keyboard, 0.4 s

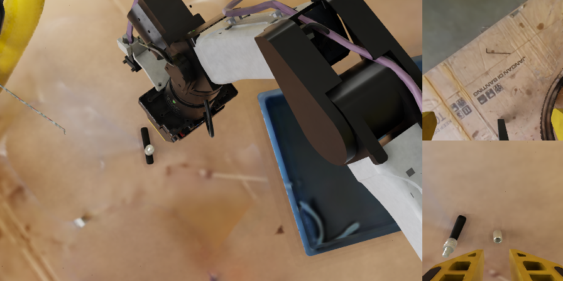R 221 1242 359, 4 100 0, 78 -3 63, 21. L -507 632 274, 0 89 46, 100 -2 3, 94. Camera 1289, 20 95 25, 98 -21 0

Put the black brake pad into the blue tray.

R> d2 f9 s2 x1
